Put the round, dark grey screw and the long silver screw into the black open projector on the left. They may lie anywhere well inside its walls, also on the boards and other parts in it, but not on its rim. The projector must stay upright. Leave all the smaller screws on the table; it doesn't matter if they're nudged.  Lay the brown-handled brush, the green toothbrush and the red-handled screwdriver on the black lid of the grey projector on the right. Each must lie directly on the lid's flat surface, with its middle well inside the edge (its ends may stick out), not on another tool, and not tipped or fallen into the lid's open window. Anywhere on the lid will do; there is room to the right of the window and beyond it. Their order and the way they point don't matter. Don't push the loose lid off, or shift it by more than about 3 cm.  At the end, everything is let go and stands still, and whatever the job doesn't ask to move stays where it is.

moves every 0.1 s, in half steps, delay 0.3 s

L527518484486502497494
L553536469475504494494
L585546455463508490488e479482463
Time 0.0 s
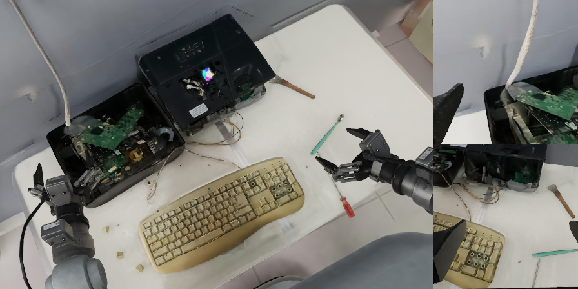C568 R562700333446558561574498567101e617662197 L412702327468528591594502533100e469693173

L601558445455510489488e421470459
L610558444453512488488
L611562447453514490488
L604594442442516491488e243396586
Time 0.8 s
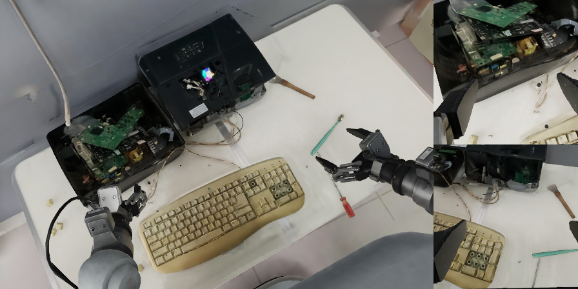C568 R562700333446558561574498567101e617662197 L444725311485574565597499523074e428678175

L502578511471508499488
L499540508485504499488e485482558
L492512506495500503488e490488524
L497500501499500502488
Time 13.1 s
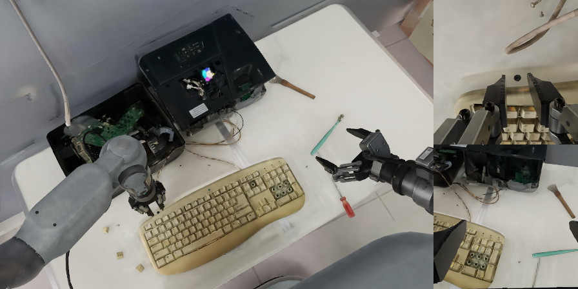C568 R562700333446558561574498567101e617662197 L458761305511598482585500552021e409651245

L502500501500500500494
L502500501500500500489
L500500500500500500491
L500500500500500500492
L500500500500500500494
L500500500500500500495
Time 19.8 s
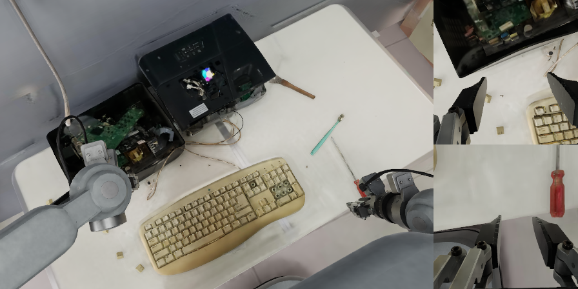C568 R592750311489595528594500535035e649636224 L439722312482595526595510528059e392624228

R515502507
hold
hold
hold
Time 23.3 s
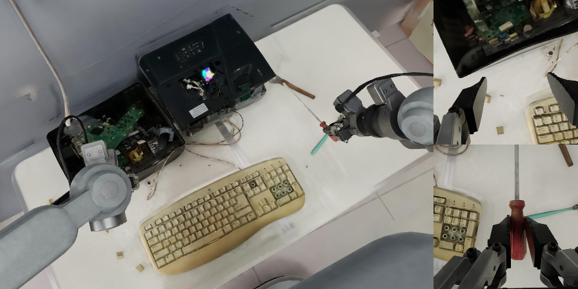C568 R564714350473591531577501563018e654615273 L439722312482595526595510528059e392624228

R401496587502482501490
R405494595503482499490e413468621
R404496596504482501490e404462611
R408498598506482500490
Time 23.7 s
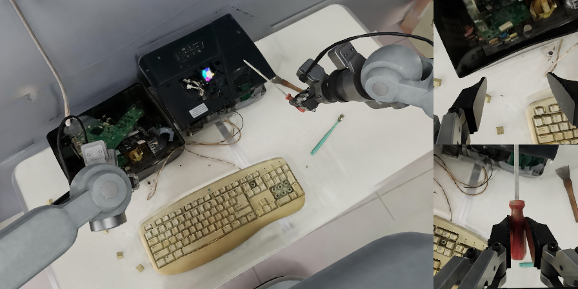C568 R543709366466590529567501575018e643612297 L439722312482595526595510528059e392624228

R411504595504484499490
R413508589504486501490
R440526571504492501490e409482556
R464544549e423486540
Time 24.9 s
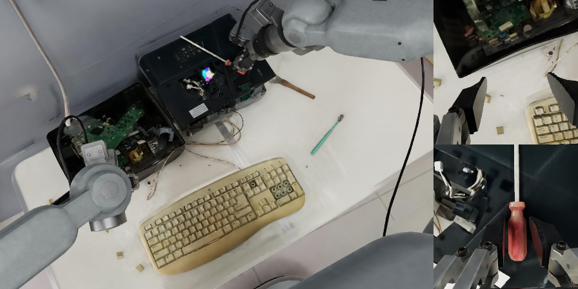C568 R509718395459588524550500587029e605605331 L439722312482595526595510528059e392624228

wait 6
R508470501
R518440502
R561444512501502498500
R601468515497500495500e546462469
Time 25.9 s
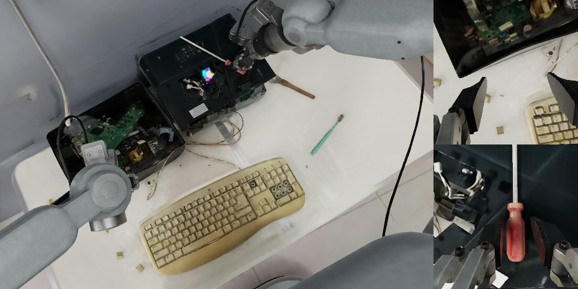C568 R510717395459588523550500587031e606604330 L439722312482595526595510528059e392624228

R625492517496502492500e544466469
R629494524499502491500
R628504522496502492500
R628512522496504492500
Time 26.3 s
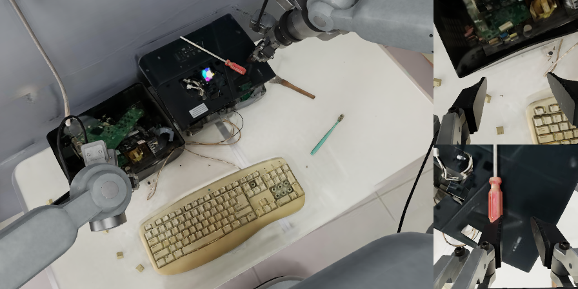C568 R524709396461590522550500587031e614599325 L439722312482595526595510528059e392624228

R613544521496504492500
R597572518494502492500e485504512
R567604508493502489500e459516533
R544620506496502488500
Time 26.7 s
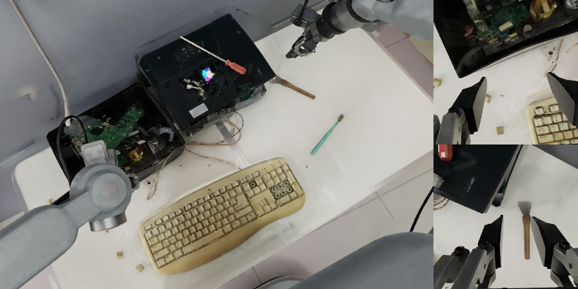C568 R549711400467592520550500586031e621597321 L439722312482595526595510528059e392624228

R521628501495502490500
R513628500496502492500
R506602502497500495500
R508578501497502495500
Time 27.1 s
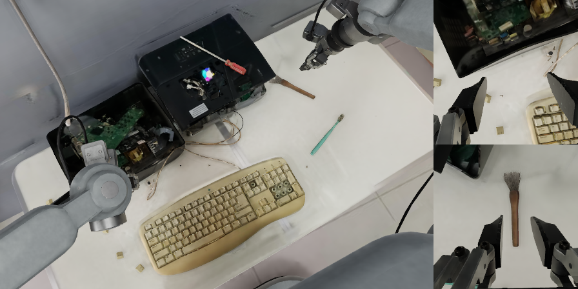C568 R560731401472595516551500586031e614602326 L439722312482595526595510528059e392624228

R506538506
R503512503
R500500506
R499498504
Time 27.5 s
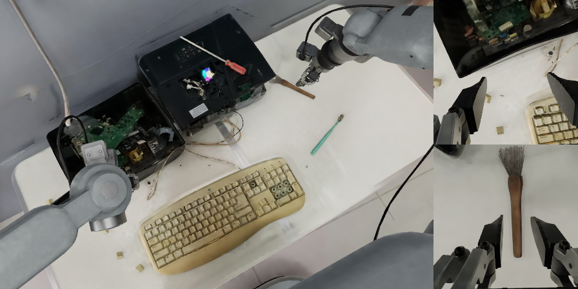C568 R561750401476596514552500586031e605612331 L439722312482595526595510528059e392624228

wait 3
R496520505500498500500
R491542508500496500500
R492546504
R497538503501498498500
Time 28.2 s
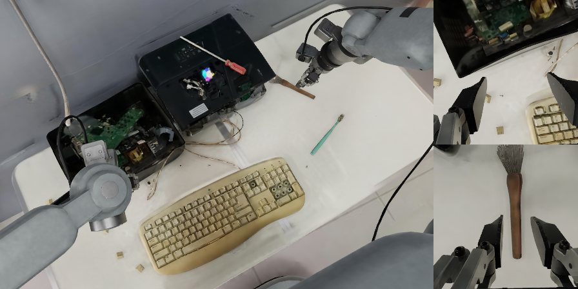C568 R561751402476596515552500586031e604614332 L439722312482595526595510528059e392624228

R499526504
R497520501
R499510502500500500469e484504505
R499504502500500500469e486500504
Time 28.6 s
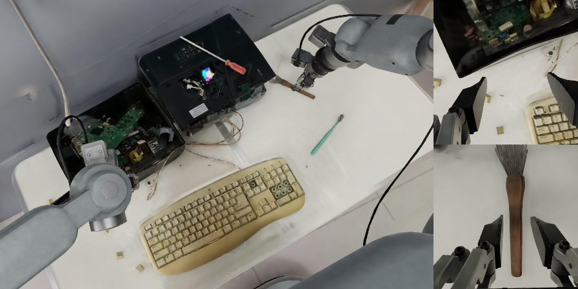C568 R559759402476596514550499587031e599619333 L439722312482595526595510528059e392624228

R502502501500498500479
R502500501500500500487
R503502499498500499487
R503502499498500499487
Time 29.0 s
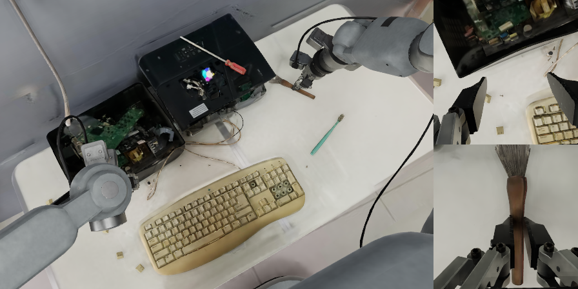C568 R559760403476596515550499587013e597620334 L439722312482595526595510528059e392624228

hold
hold
hold
hold
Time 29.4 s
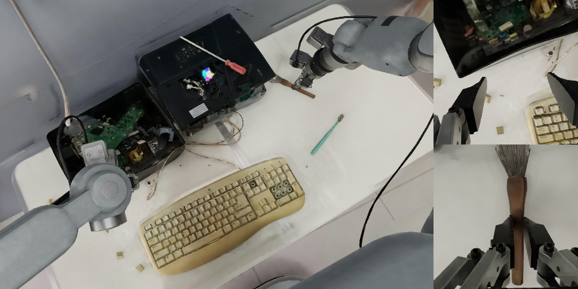C568 R559760403476596514549500587013e597620334 L439722312482595526595510528059e392624228

hold
R500466500
R500432500
R494390504503500503490
R493370502504500506490
R489362501504500506490
R487362500504500506490
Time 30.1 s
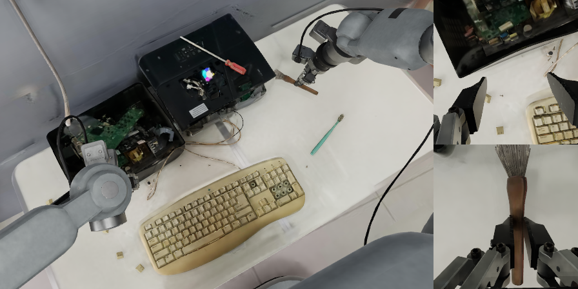C568 R560752403476596514550500587013e601614333 L439722312482595526595510528059e392624228

R461368502504498508490
R440376503504498508490
R403410507504498508490
R378440512504500508490
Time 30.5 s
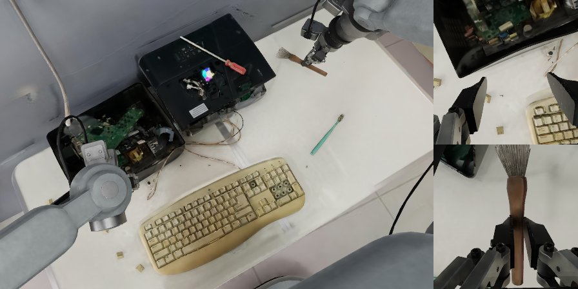C568 R559725403474595516551499586013e611598327 L439722312482595526595510528059e392624228

R367474508
R366494510503498503490e414490536
R374508510503498503490e408496535
R385512514503498503490
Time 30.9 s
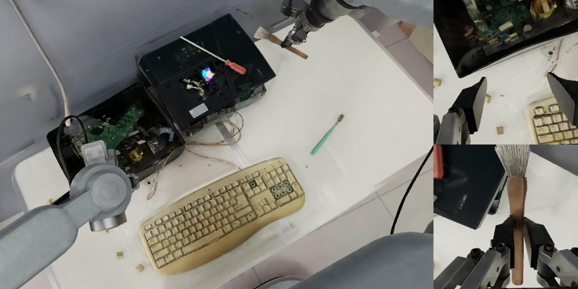C568 R539709405470594518551500586013e608591327 L439722312482595526595510528059e392624228

R418530512
R442542510
R475540506e456512511
R491528503e466500506
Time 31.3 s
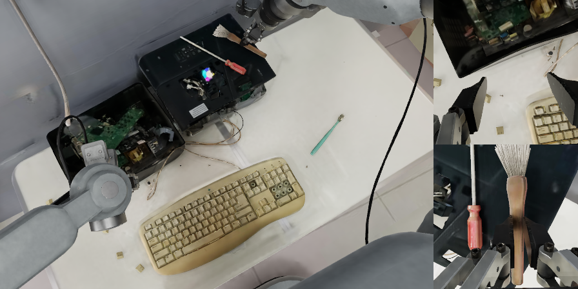C568 R514710406467592519550500587013e591592333 L439722312482595526595510528059e392624228

R504514506503500499515
R503504503503502499515
R499500502500502500513
hold
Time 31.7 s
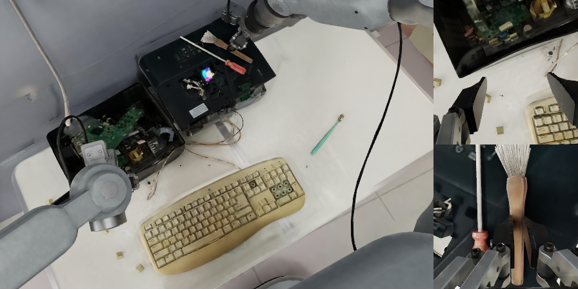C568 R508717407467592519550500587014e583595336 L439722312482595526595510528059e392624228

hold
hold
hold
hold
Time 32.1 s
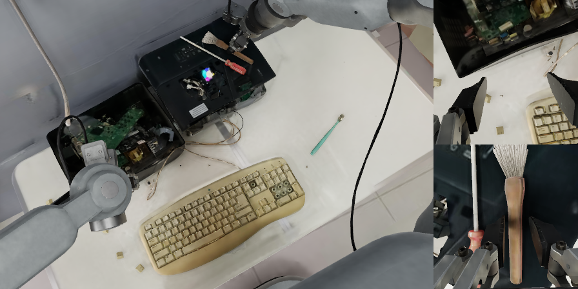C568 R508717407467592520551500586028e583594336 L439722312482595526595510528059e392624228

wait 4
R508468494
R514438490
R546444469504478495500
R577470446504458489500
R594500435501452485500e535456476
R586510438503448486500e525466481
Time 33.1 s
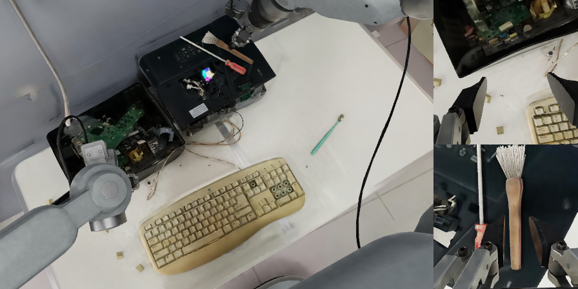C568 R511710406467592519548499588028e586590334 L439722312482595526595510528059e392624228

R593534438501450485500
R596550435501452485500
R594564433500454487500
R588570433500456487500
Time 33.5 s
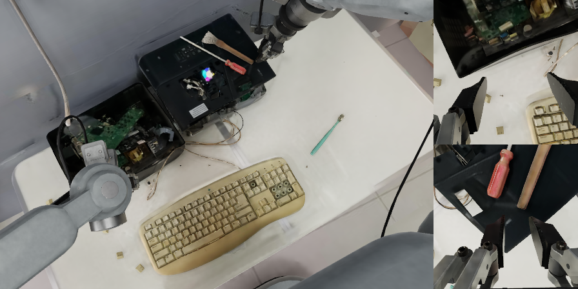C568 R528710394471595510513494599028e593582330 L439722312482595526595510528059e392624228

R589578435500454487500
R587580434500452487500e518526504
R589580437501452485500e515528505
R583578435500450487500
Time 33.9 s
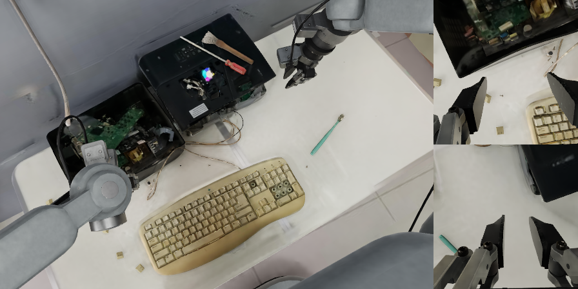C568 R546723381478598502477493597028e597583329 L439722312482595526595510528059e392624228

R581578436500450487500
R585578436501452485500
R567562446499462489500
R549546455499472491500e503522505
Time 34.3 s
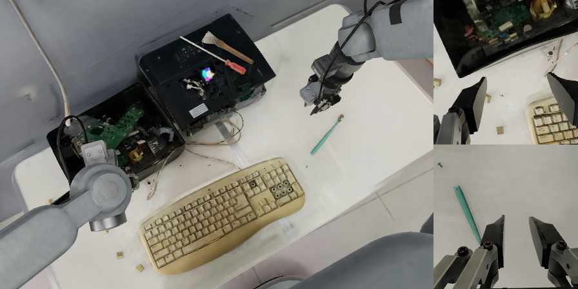C568 R564739370488599498442495581028e599588330 L439722312482595526595510528059e392624228

R524524479499486496500e506512500
R504508489
hold
hold
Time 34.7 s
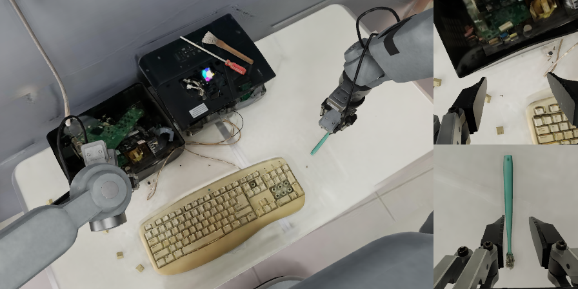C568 R576750361497600497423500564028e597592332 L439722312482595526595510528059e392624228

hold
R503522503
R506544506
R512546502
R509538505500502500500
R504528506
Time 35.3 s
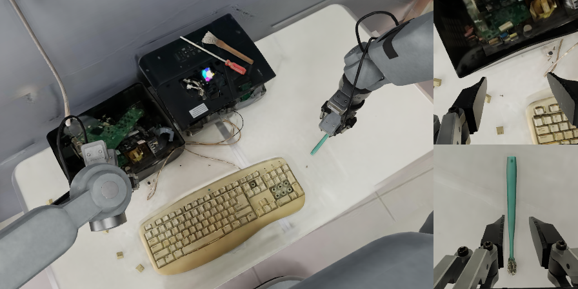C568 R577753360497600496423500564028e597595332 L439722312482595526595510528059e392624228

R503520503
R501510503500500500472
R499504502500500500472
R498500499500500500483
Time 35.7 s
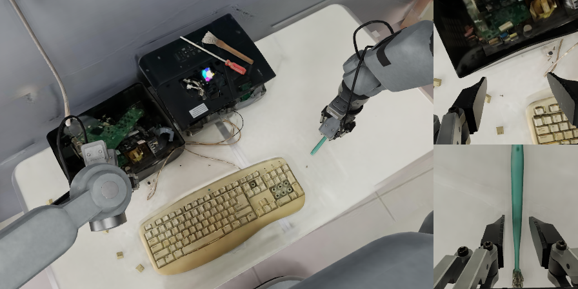C568 R578760361497600496424500565028e596601334 L439722312482595526595510528059e392624228

R498500499500500500492
R500500500500500500492
R500500500500500500492
hold
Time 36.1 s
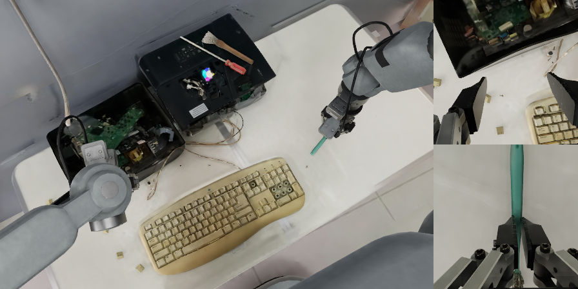C568 R578761361497600496424500565009e596601334 L439722312482595526595510528059e392624228

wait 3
R492470504
R484438509500504500492
R463408530501522503492
R449396540501538504492
R440392547501544504492e534450474
R437392550501544504492e532458475
R432394551502544507492
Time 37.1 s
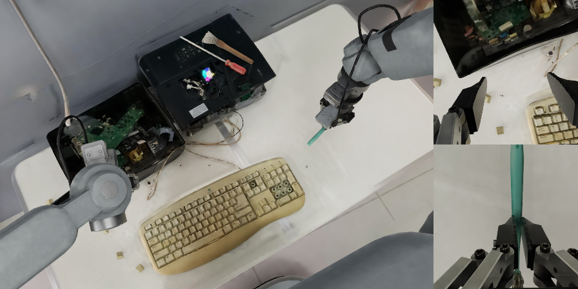C568 R574747365496600496432500573009e598593332 L439722312482595526595510528059e392624228

R432394553502544507492
R426404557500546506492
R421414566501546504492
R412434574503548505492
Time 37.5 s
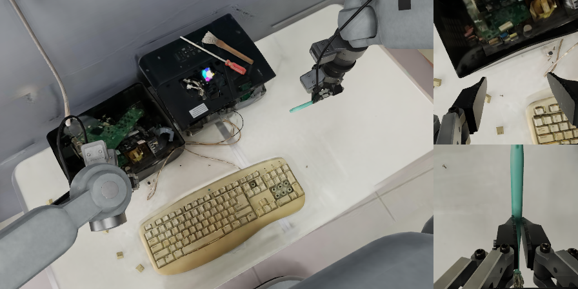C568 R561726374492600498461499592009e602584327 L439722312482595526595510528059e392624228

R406450580503548505492
R403474581501546503492
R399488586501546503492
R400500584501546504492
